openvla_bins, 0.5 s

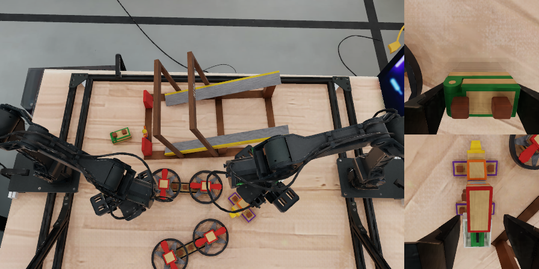R 159 136 888, -1 39 92, -63 -72 30, 45. L -220 191 998, -1 40 92, -87 44 -20, 63. Camera 1029, 1 -40 -92

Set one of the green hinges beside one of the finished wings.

128 128 128 128 128 128 145 128 132 137 128 128 128 142
